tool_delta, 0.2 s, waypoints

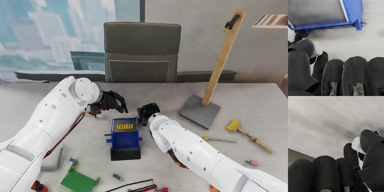R -1 675 491, -35 92 16, 2 17 -98, 12, tips -11 -135 189, -5 -154 187, -19 -117 104, -8 -115 99, 5 -116 88. L -92 615 498, 76 58 -29, -14 59 79, 13, tips -12 145 196, -9 161 189, -13 122 113, 1 121 103, 13 122 90. Camera 695, 0 73 69, 100 0 0

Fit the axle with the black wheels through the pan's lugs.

R500500500500500500488t500500500i500500500r500500500 L519504482489504510487t500500500i500500500
